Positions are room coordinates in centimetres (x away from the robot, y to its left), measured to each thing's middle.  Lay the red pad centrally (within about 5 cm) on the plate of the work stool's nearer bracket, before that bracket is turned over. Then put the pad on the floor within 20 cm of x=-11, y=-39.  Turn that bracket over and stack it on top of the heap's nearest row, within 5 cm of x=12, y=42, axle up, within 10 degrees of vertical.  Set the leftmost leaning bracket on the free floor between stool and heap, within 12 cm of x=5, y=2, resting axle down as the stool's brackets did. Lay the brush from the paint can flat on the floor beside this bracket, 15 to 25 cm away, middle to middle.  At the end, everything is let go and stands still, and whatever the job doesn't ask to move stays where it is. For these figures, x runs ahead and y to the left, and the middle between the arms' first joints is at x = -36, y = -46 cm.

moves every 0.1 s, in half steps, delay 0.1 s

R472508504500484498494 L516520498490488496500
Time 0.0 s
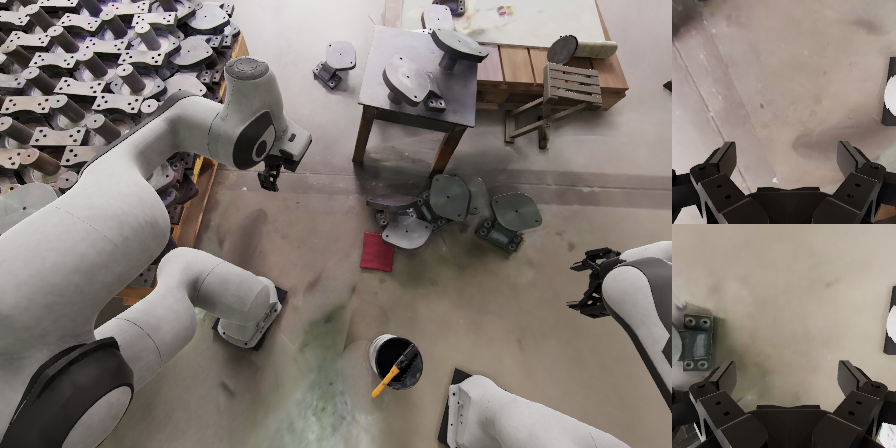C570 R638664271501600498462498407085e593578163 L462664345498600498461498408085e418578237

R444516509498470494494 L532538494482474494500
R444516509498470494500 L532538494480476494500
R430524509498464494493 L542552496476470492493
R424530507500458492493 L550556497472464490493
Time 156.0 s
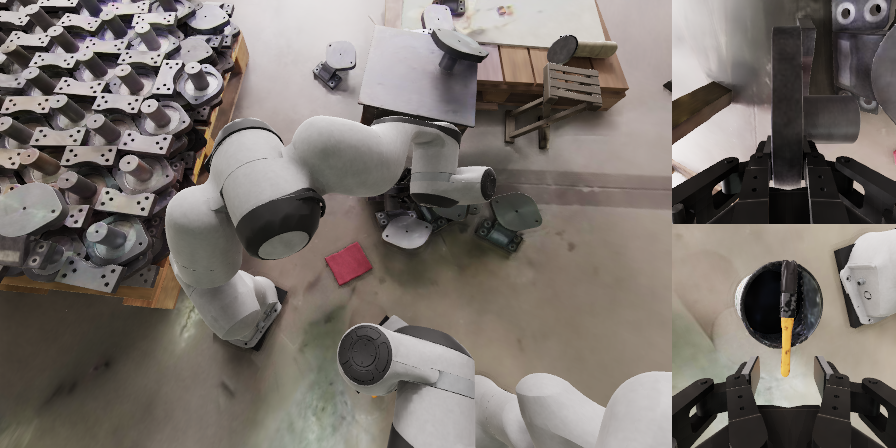C570 R527673224523595479570469435046e624574213 L545698353459583537503542409019e472586296

L500402528
L500404526
L500404526
L500404526
L500404526
L500404526
L500404526
L502410522
L504414520502500502490
L506420518
L506422516500500500490
L508426514
L510432510498500500490
L510432510
L510432510
L510432510
L510432510
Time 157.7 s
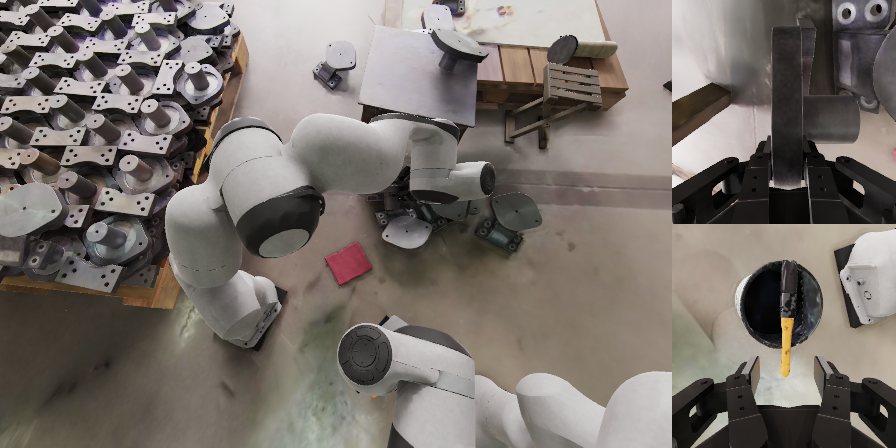C570 R527673224523595479570469435046e624574213 L545698353459584535503540409019e472586297

L510434510
L510434510
L510434510
L510434508
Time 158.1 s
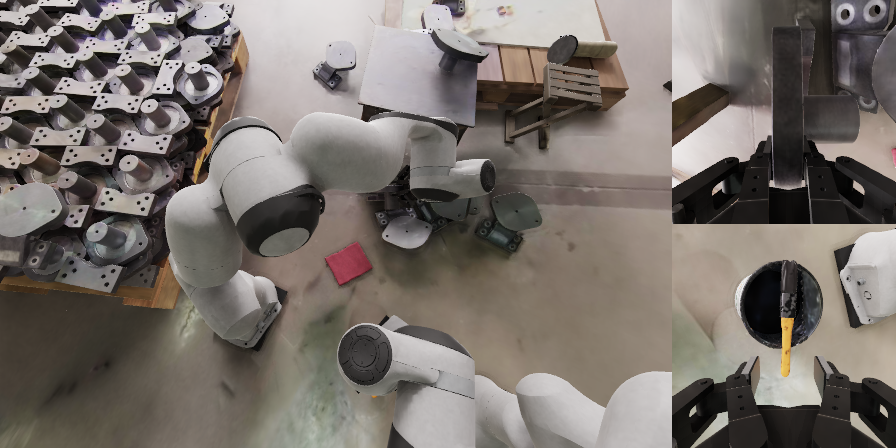C570 R527673224523595479570469435046e624574213 L545698354459585534504539408019e472586297

L510434508
L510434506
L510434506
L506442506502502502490
L502446504
L500452504500502504490
L498454504
L496460504500500506490
L492464502500500506490
L490468502498500506490
L490468502498500506490
L490468502498500506490
L490468502498500506490
L490468502498500506490
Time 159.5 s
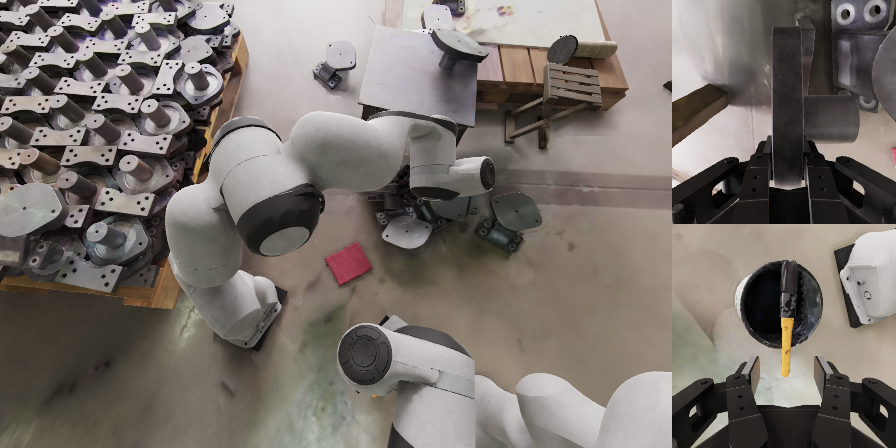C570 R527673224523595479570469436046e624574213 L545698354459585533504538408019e472586297

L490468502500500508490
L490468500500500508490
L490468500500500508490
L490468500500500508490
L496462500502500506490
L494456504504500506490
L494450506504500504490
L488448510506500504490
L486440512506500504490
L484434514508500504490
L482426516508500504490
L478418518510500504490
L476412520510500504490
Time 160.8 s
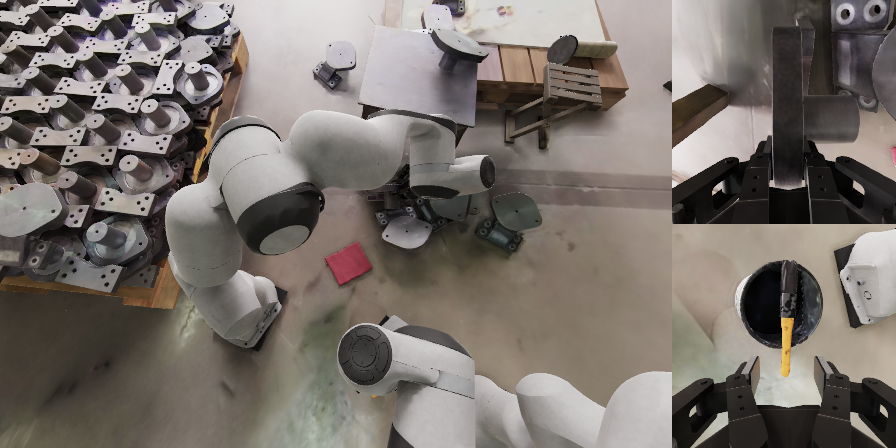C570 R527673224523595479570469436046e624574213 L545698354459585533504537407019e472586298

L474404522512500504490
L472398524512500504490
L470390526514500504490
L468384526516500504490
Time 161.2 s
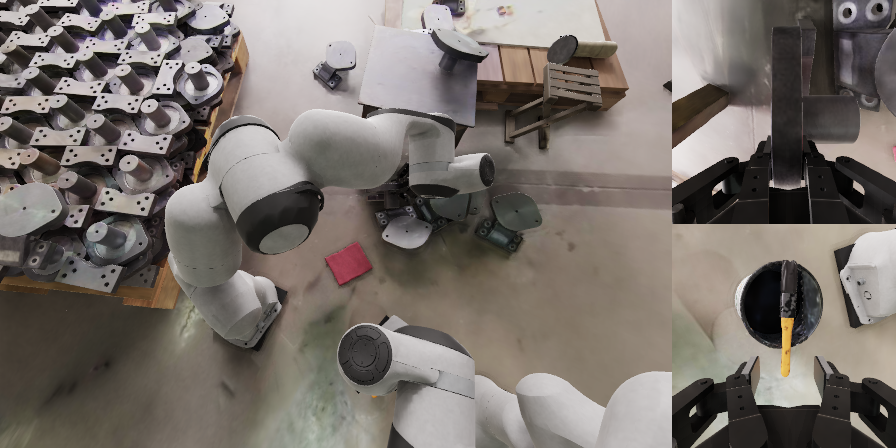C570 R527673224523595479570469435046e624574213 L545698355459585532504537407019e471586298

L466382526516500504490
L464374526516500504490e450456455
L460368528516502504490
L460362526516502504490
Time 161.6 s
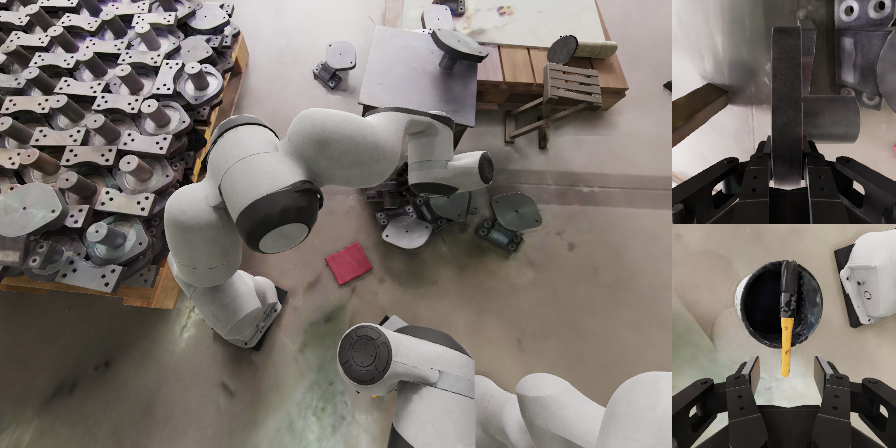C570 R527673224523595479570469435046e624574213 L544697356459585531504536407019e471586298

L458362526518502502490
L460360524518502502490
L460364524518502502490
L458368524518500502490
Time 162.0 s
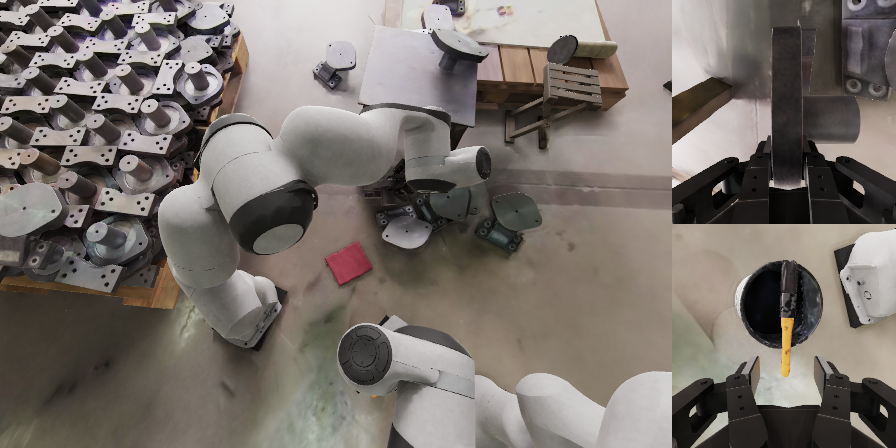C570 R527673224523595479570469435046e624574213 L541694357459585532504536407019e469585297

L456372526516500502490
L448378529516500502490
L440380533516500502490
L434382537518498502490
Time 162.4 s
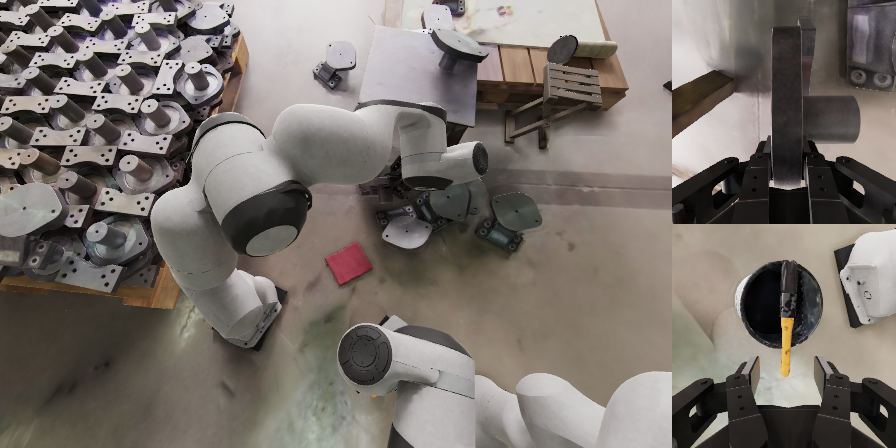C570 R527673224523595479570469435046e624574213 L538693358458585531505536407019e467583296

L432384539518498500490
L434384539518500500490
L438386539518500498490
L452386533518502498490
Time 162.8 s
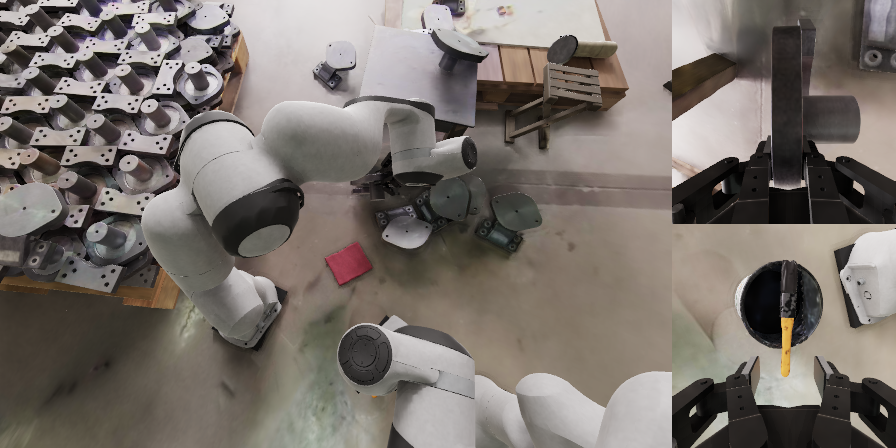C570 R527673224523595479570469435046e624574213 L530692361456585530507536407019e464581295

L460386528518502498490
L466386526518502498490
L468386526518502498490
L466388528518502498490
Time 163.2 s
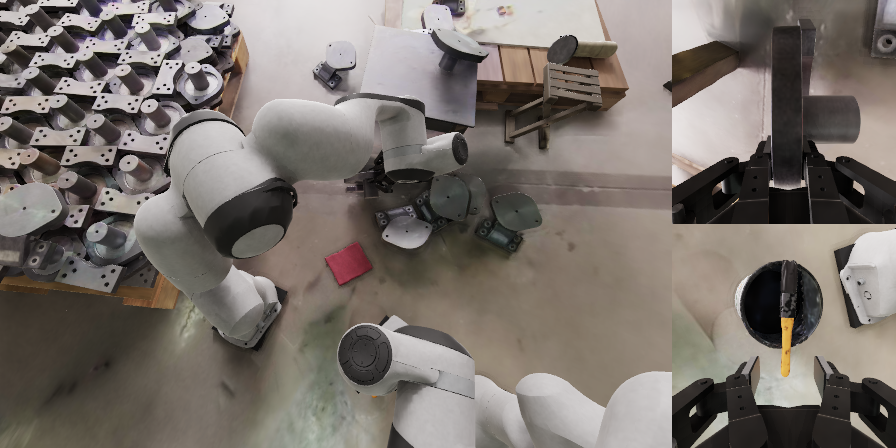C570 R527673224523595479570469435046e624574213 L526692362455584529508536407019e462580295

L462388530518500498490
L460388532518500498490
L462386532518500498490
L462386532518502498490
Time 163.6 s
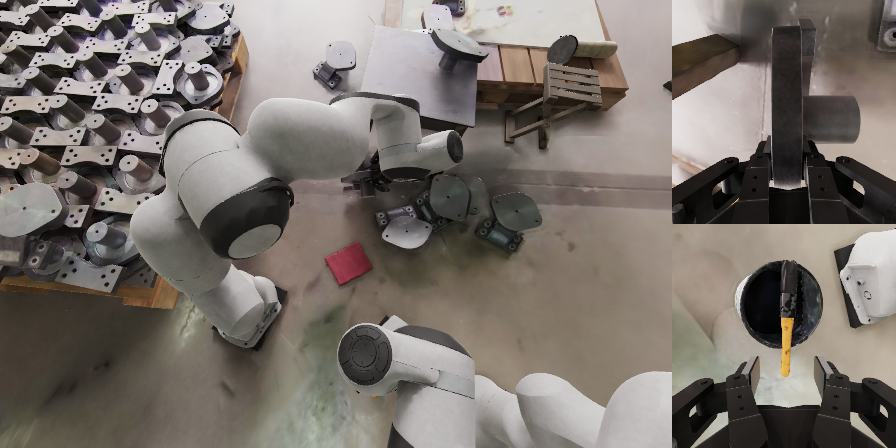C570 R527673224523595479570469435046e624574213 L523692363455584528510536407019e461579294

L464386532518502498490
L462386530518502498490
L462386530518500498490
L460388530518500498490
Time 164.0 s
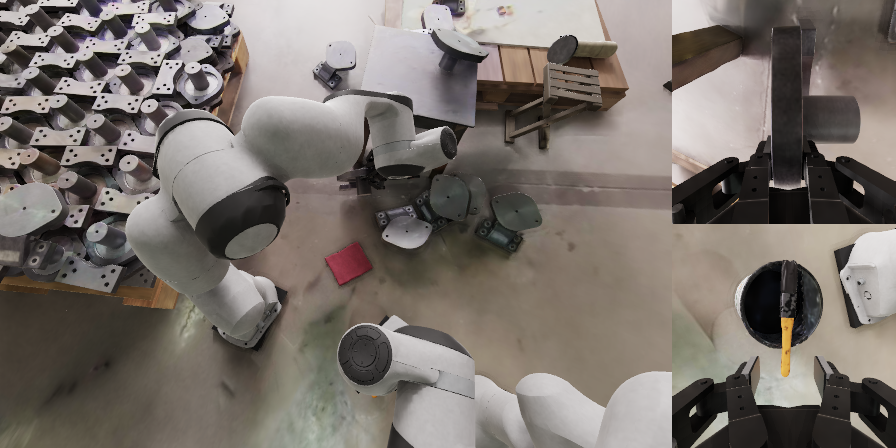C570 R527673224523595479570469435046e624574213 L520692365454585528511536407019e459579294

L460388532518500498490
L464388530518502498490
L464388530518502498490
L464388530518502500490
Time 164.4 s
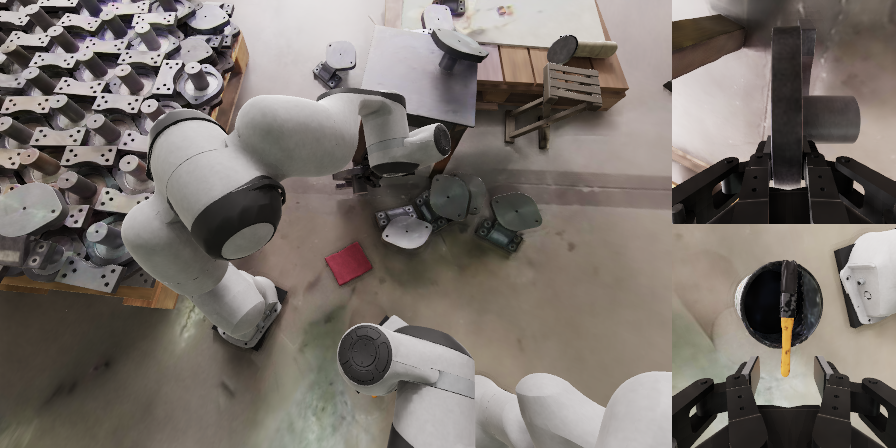C570 R527673224523595479570469435046e624574213 L516692366454585527513536408019e458578293

L464386530518500500490
L462386532518500500490
L462386532518500498490
L460386532518500498490
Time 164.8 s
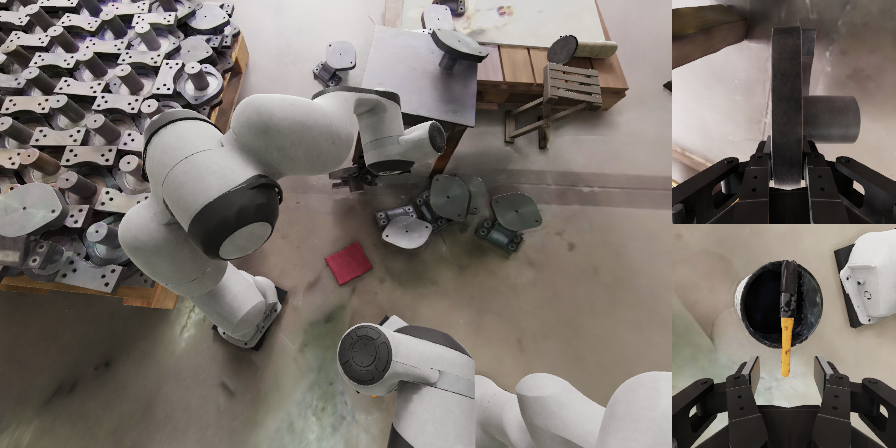C570 R527673224523595479570469435046e624574213 L513692368453584526514536408019e457578293

L464388530518502498490
L464388530518502500490
L464388530518502500490
L464388530518500500490
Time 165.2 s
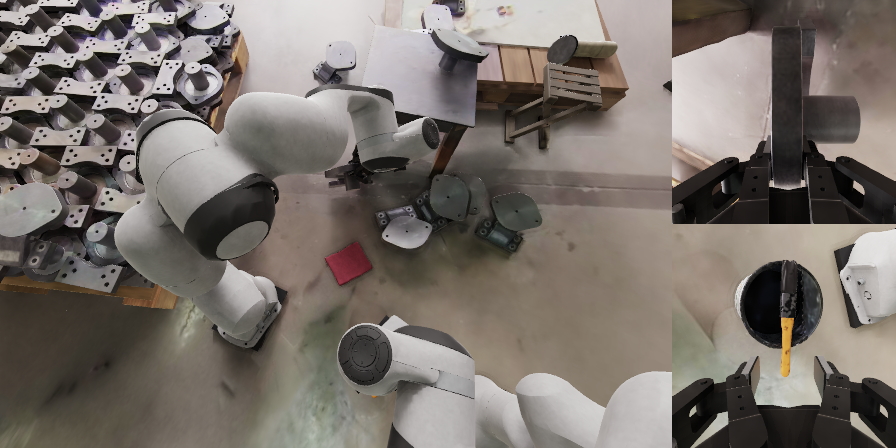C570 R527673224523595479570469435046e624574213 L510692369453584525516536408019e456577293

L462388532520500498490
L460388534520500498490
L460388534520500498490
L464388532518502500490
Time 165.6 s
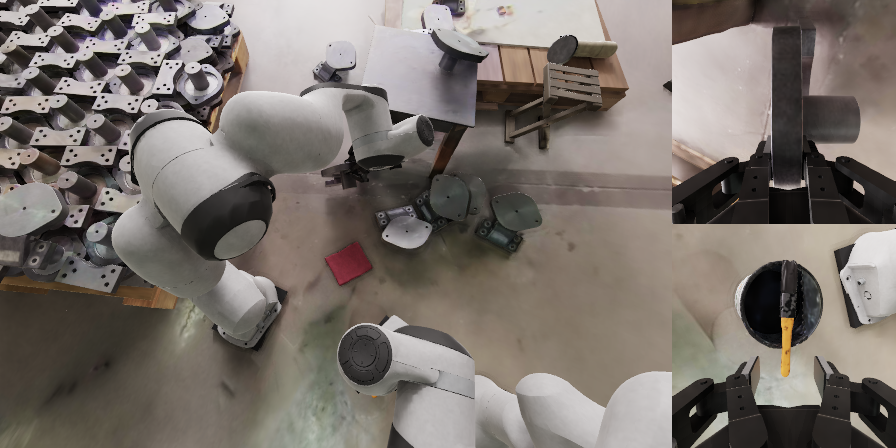C570 R527673224523595479570469435046e624574213 L506692370453585525518537409019e454577292

L464388532518502500490
L464388532518502500490
L464388532520502500490
L462388532520502500490
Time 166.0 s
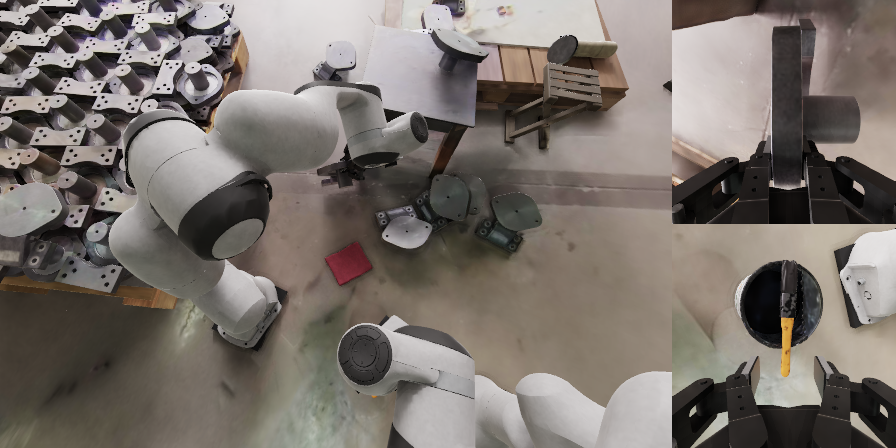C570 R527673224523595479570469435046e624574213 L503692372452585524519536409019e453576292

L460388534520502500490
L458388534520504500490
L458388536520504500490
L458386536520504500490
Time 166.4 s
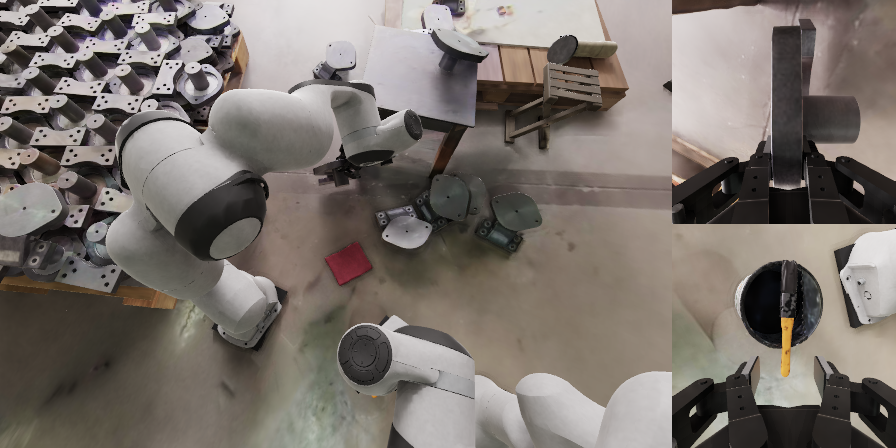C570 R527673224523595479570469436046e624574213 L500692373452585523521536409019e452576292

L460386536520502502490
L460386536520502502490
L462386536520504502490
L460388536520504502490
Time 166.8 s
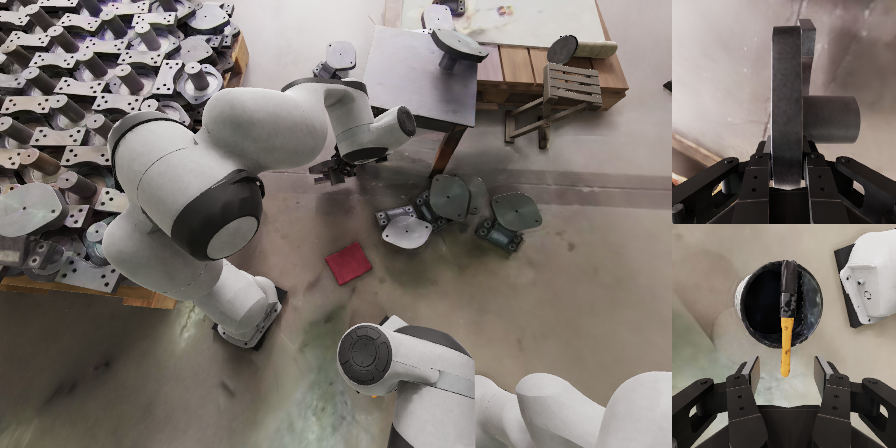C570 R527673224523595479570469436046e624574213 L496692374452585522522536409019e451575291

L460388538520504500490
L458388538520504500490
L458388538520504502490
L458386538522504502490
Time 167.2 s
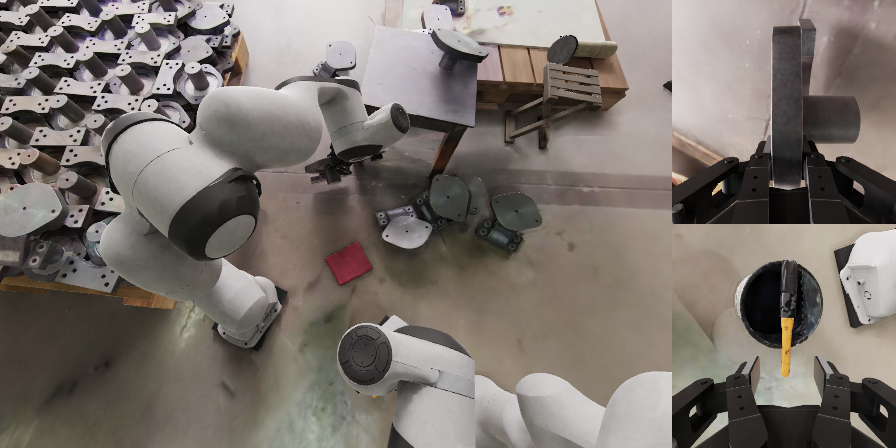C570 R527673224523595479570469436046e624574213 L492692375452585521523536409019e450575291

L458386538522504502490
L460386538522504502490
L460386540522504502490
L458386540522504502490
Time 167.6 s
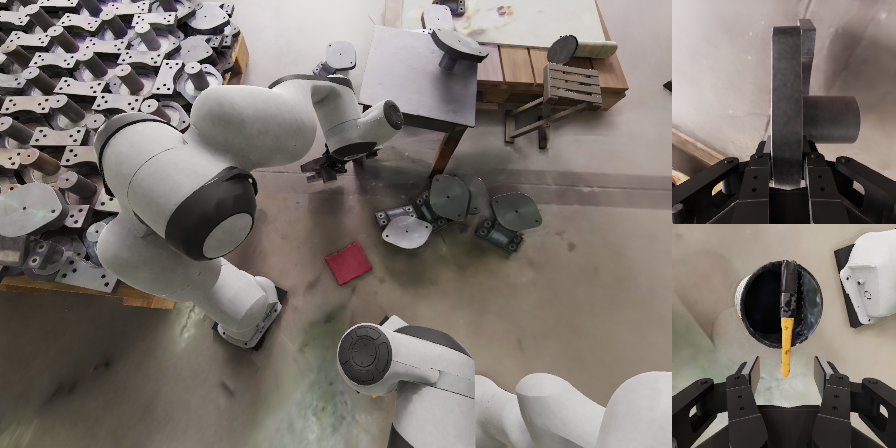C570 R527673224523595479570469436046e624574213 L489692376452585520525535410019e449575290

L464388540522506504490
L464388540522506504490
L464388540522506504490
L462388540522506504490
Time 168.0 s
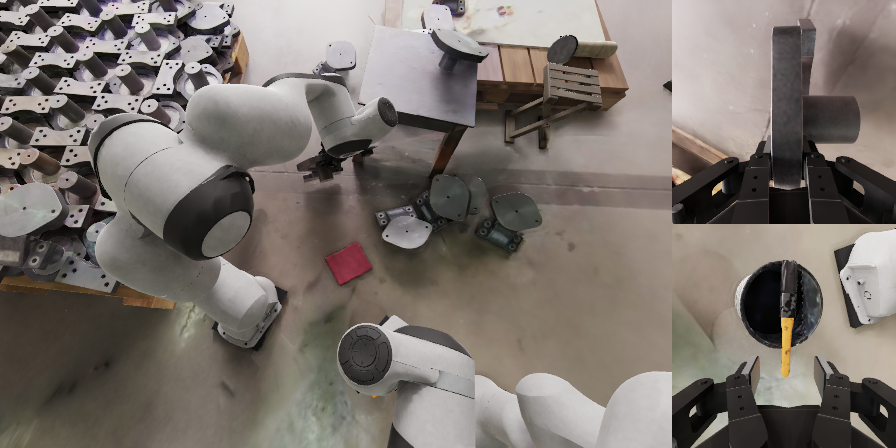C570 R527673224523595479570469436046e624574213 L486692378451585519526535410019e448574290

L460386542522504504490
L456386544522504504490
L456386544524504504490
L456386544524506504490
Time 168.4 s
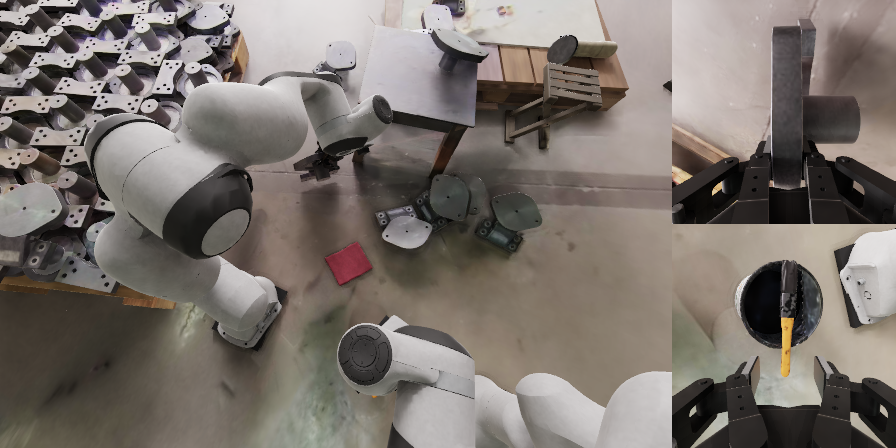C570 R527673224523595479570469436046e624574213 L482692379451585518528535410019e447574290

L456386544524506504490
L456386542522506504490
L456386542522506504490
L456386542522506504490
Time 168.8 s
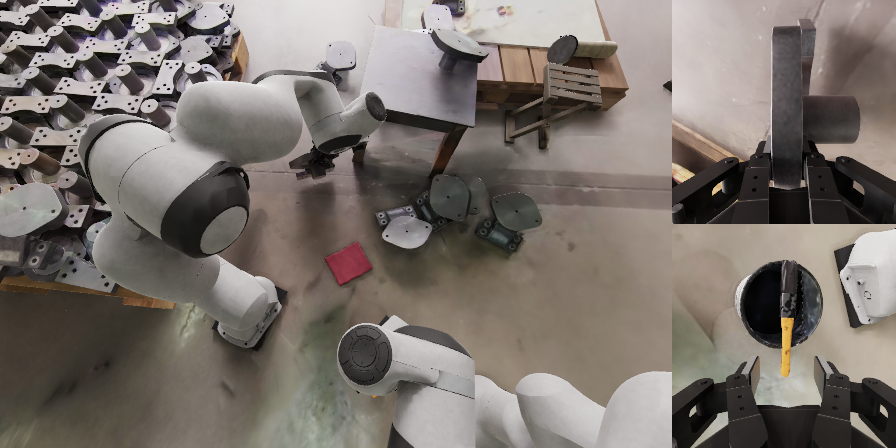C570 R527673224523595479570469436046e624574213 L479692381451585518528535411019e446574290

L462386540522506504490
L464386540522506504490
L464386540522506504490
L462386542524506504490
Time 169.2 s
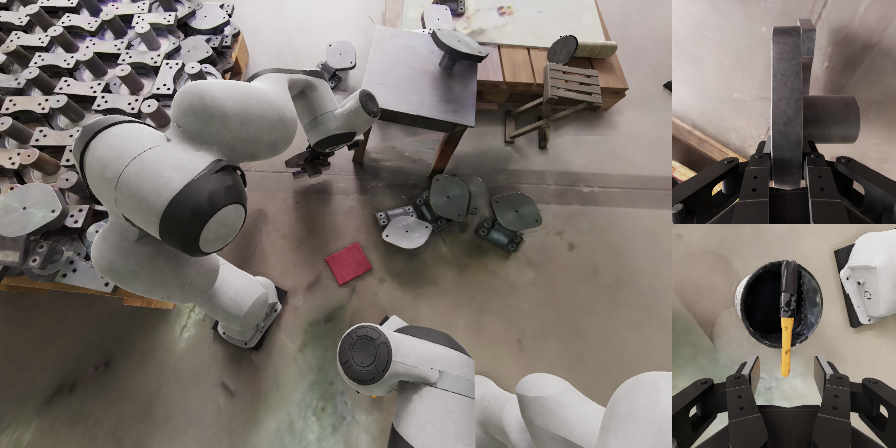C570 R527673224523595479570469436046e624574213 L475692382451585517529535411019e445574290

L458386542524506504490
L456386544524506504490
L454386544522504506490
L454386544522504506490
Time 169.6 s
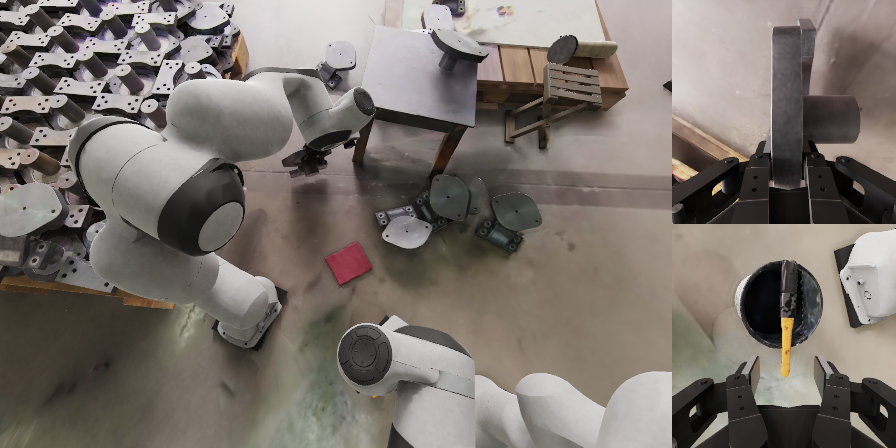C570 R527673224523595479570469436046e624574213 L472692383451585517531535412019e444574290

L456386542522504506490
L458386542522506506490
L458386542522506504490
L458386542522506504490
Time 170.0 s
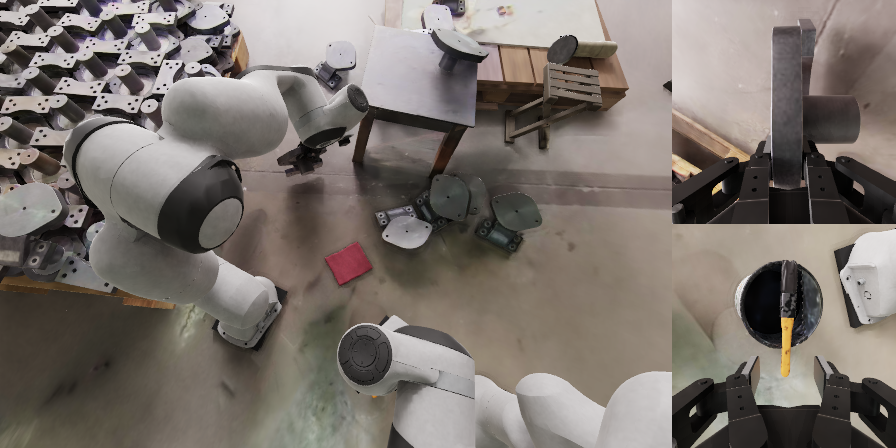C570 R527673224523595479570469436046e624574213 L468692385450585516532535412019e444574290

L464386542522506504490
L462386542522506506490
L462386542522506506490
L460388542522506506490
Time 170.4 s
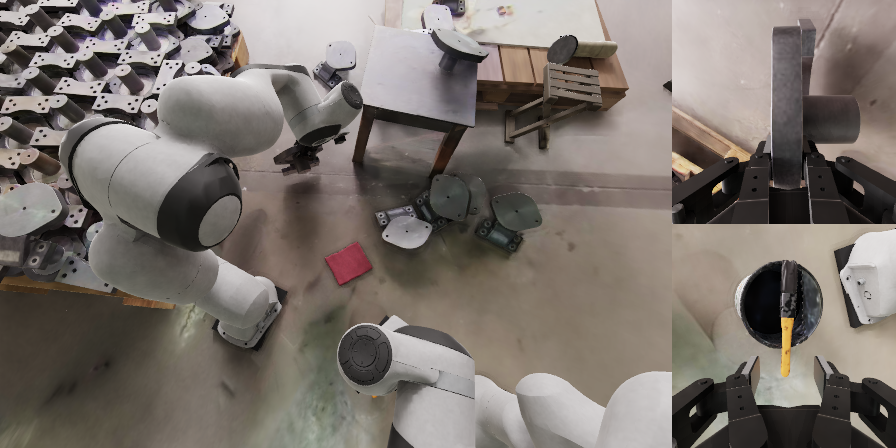C570 R527673224523595479570469436046e624574213 L465692386450585515533535412019e443574290

L462388542522506506490
L460392542522506506490
L462398542522506506490
L466398540522506506490
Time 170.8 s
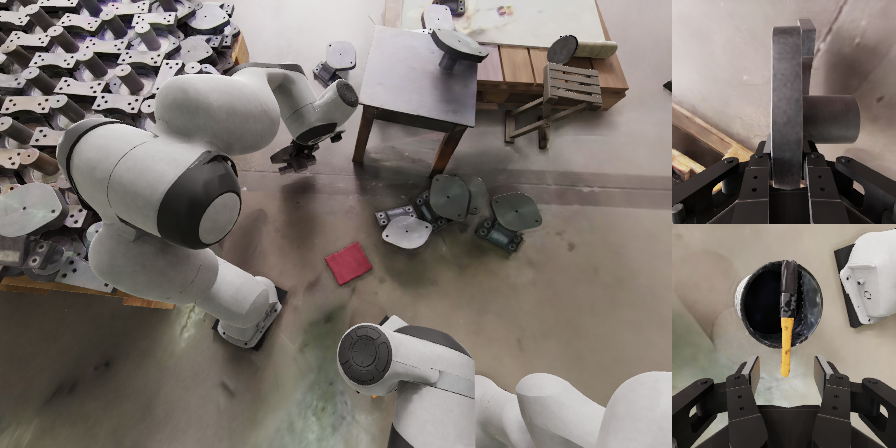C570 R527673224523595479570469436046e624574213 L462692387450585515534535413019e442574291

L470404538522506506490
L474410538522508506490
L478412538522508506490
L482416538522506506490
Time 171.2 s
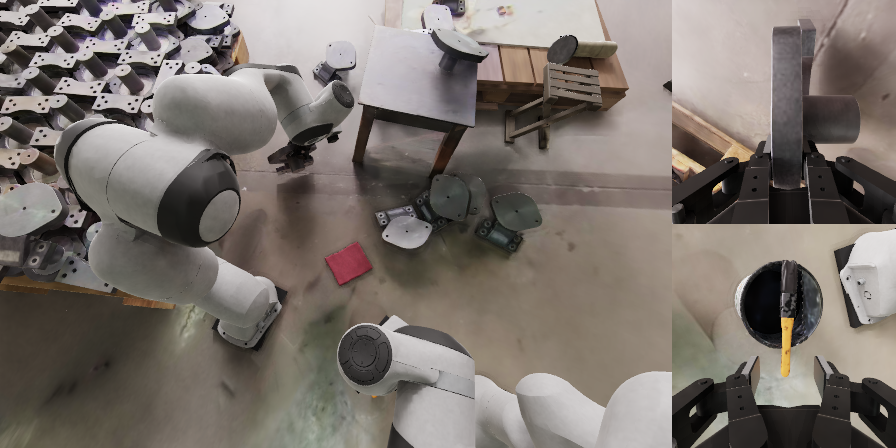C570 R527673224523595479570469436046e624574213 L460693387450585515533535413019e442574291

L484420538522506506490
L486424538520504506490
L486424540522504506490
L486426538520504504490
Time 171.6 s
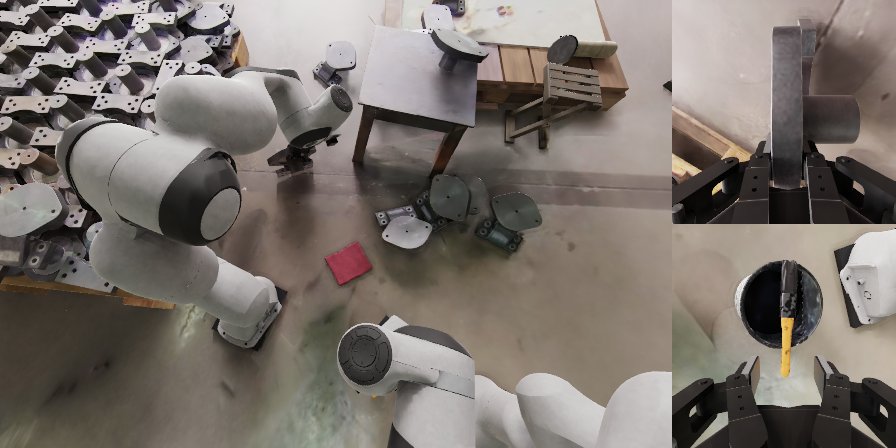C570 R527673224523595479570469436046e624574213 L460696386450585515533534412019e442574292

L486428538520502504490
L486428536520502504490
L488432534518502504490
L488440532518502504490
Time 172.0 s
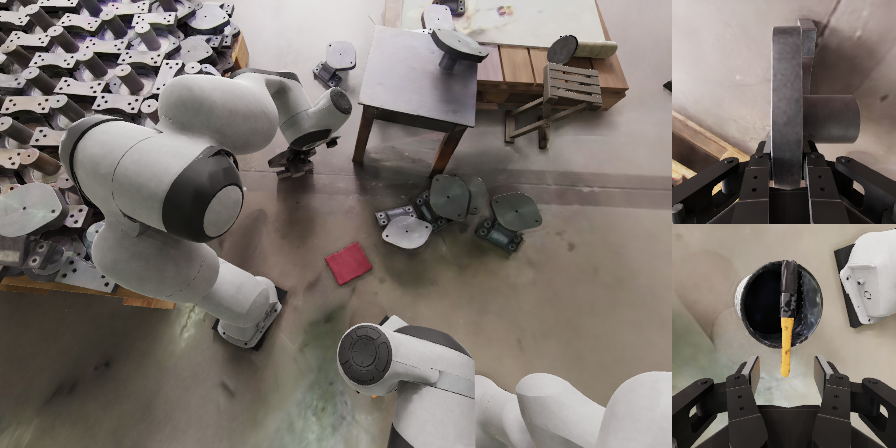C570 R527673224523595479570469436046e624574213 L459697386450586514533534412019e443574292

L488448530516502504490
L488452528514502504490
L488458526514502504490
L488464524512502504490
L488470522512502502490
L490474520512502502490
L492472522512502502490
L494472522512502502490
L494472522512502502490
L494472522512502502490
L500500500500500500490
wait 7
L500502494
L496504486
L494504478504500502490
L498504472508500504490
L502508462516500506490
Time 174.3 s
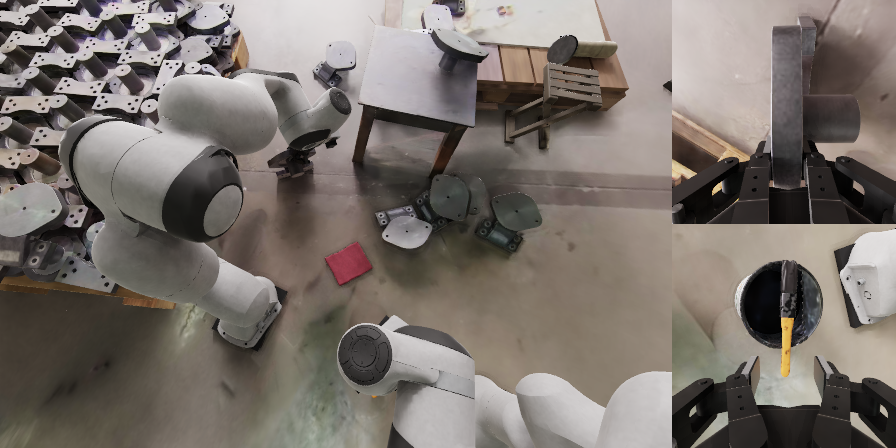C570 R527673224523595479570469436046e624574213 L459698386450585515533534412019e443574292

L504508454520500510490
L507512446526500512490
L507516440530502514490
L505520434534502516490
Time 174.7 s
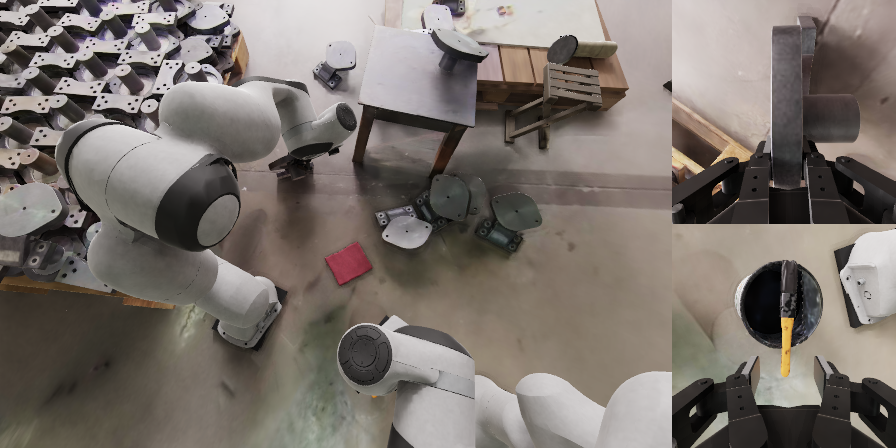C570 R527673224523595479570469436046e624574213 L461699381446581524531545416019e443573289

L501524430536502516490
L501526430538502518490
L499526432538502520490
L495526434538502522490
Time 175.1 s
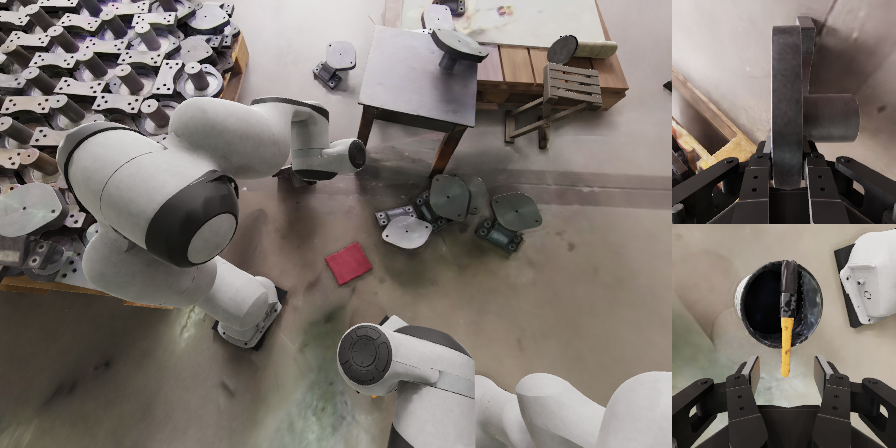C570 R527673224523595479570469436046e624574213 L464702373442572538528562427019e444573287

L493526438538500524490
L489526442538500526490
L487524442538500526490
L485524446538500528490
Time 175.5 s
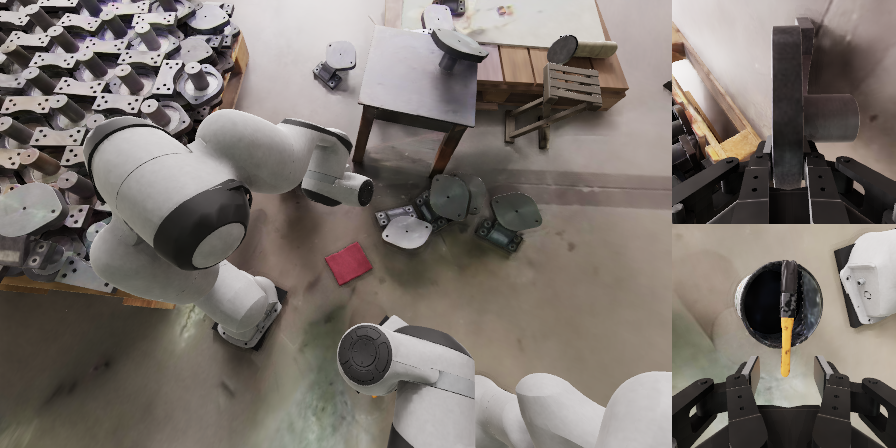C570 R527673224523595479570469436046e624574213 L466707366438559551523576439019e449575289

L481522448538498528490
L480518454536498528490
L478514458534498528490
L476508464530498526490
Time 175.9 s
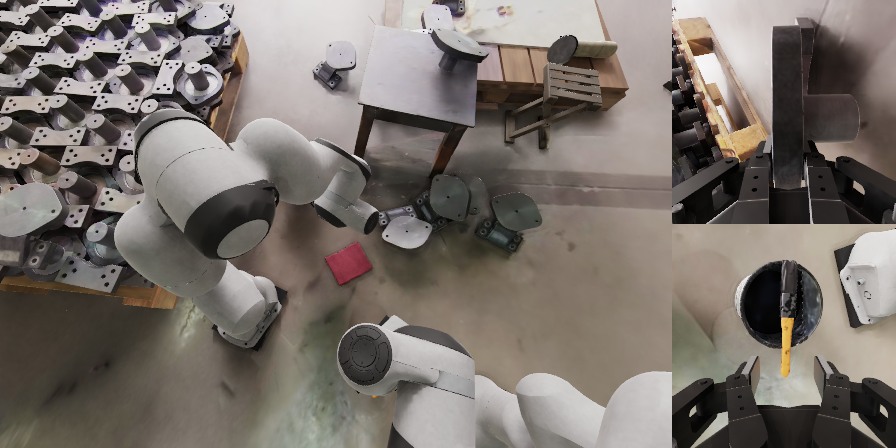C570 R527673224523595479570469436046e624574213 L468712361434546560518586453019e457578294

L474504468528498526490
L472500472524498524490
L472496474520498524490
L470492478516498522490
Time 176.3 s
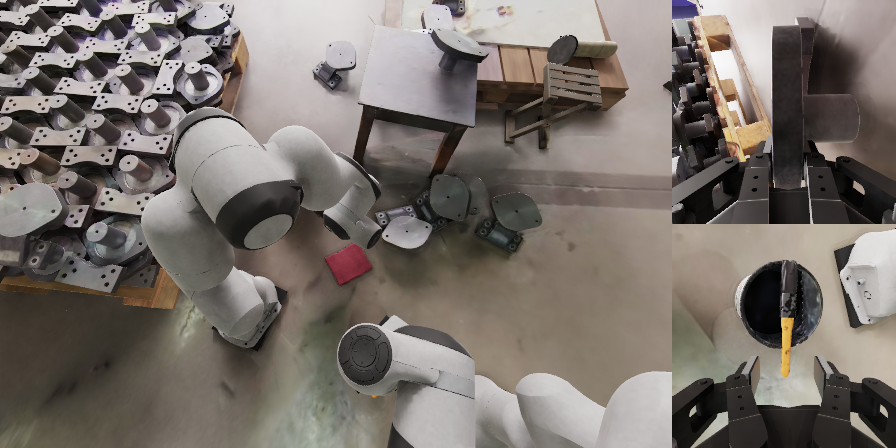C570 R527673224523595479570469436046e624574213 L469715358433537564515591462019e464583298

L470490480512498520490
L470496480510498518490
L468506478506498518490
L468520472504496516490
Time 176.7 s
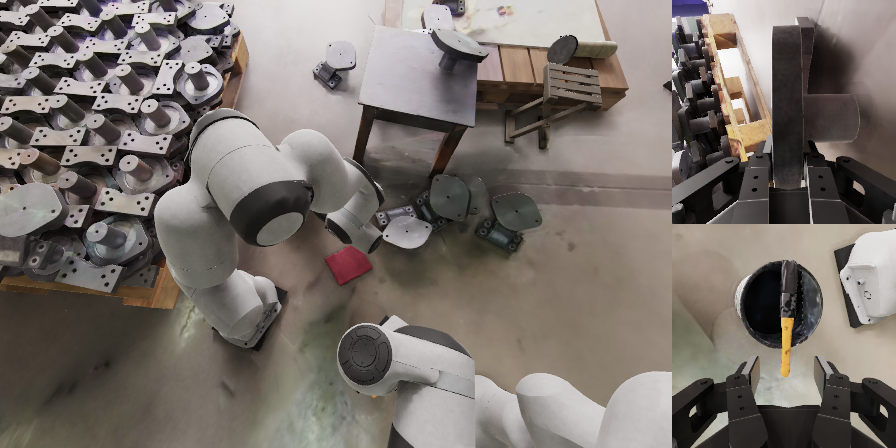C570 R527673224523595479570469436046e624574213 L469717358432534565514593465019e468585300

L468532468502496514490
L468540468498496512540
L466546466494496510540
L466542468492496510540
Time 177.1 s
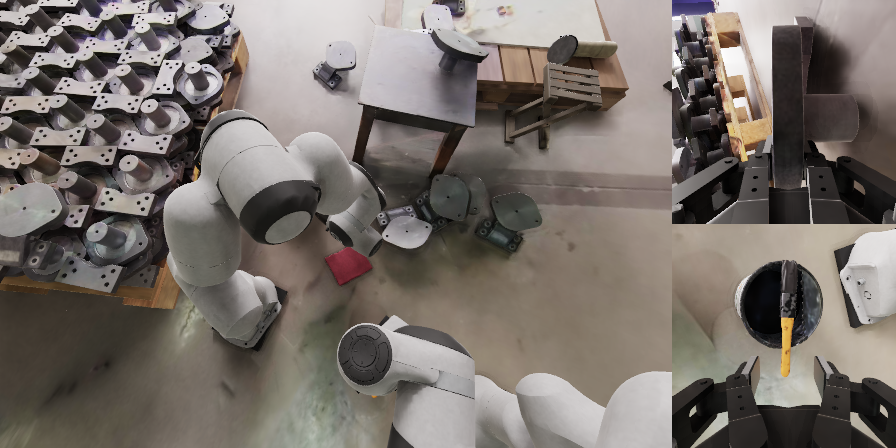C570 R527673224523595479570469436046e624574213 L469718357431532565512594468029e470587301

L470542468492496508531
L468548464490496506522
L466550460488498506512
L470554454486498506500
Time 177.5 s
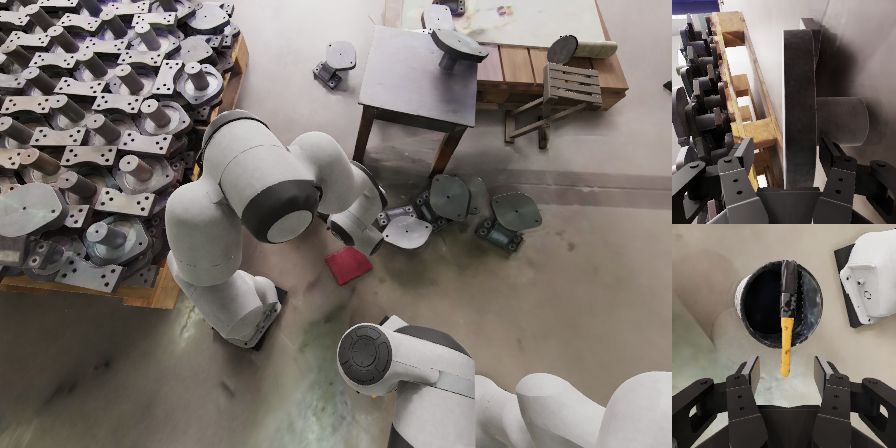C570 R527673224523595479570469436046e624574213 L470717358431530565512594469060e470587302

L471556448486496506500
L487548440486498506500
L503538432488496504500
L515528428490498504500
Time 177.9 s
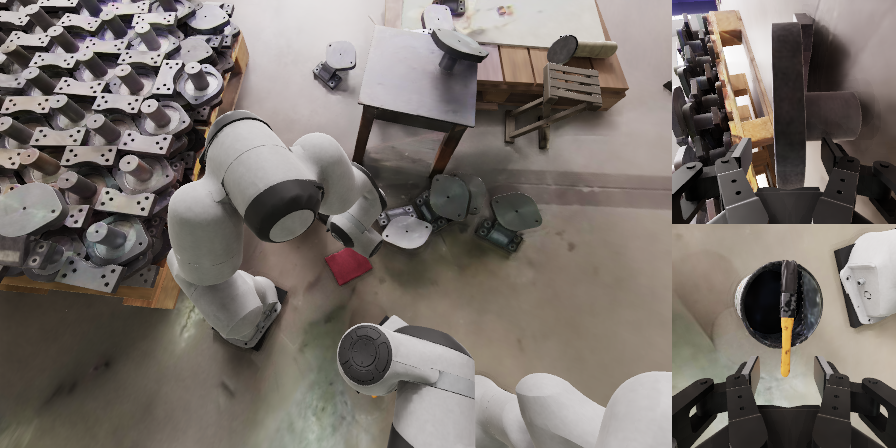C570 R527673224523595479570469436046e624574213 L470719355430531565512594467059e471588301

L517522428492498504500
L511518432492498506500
L499518440492496506500
L489518446492496506500
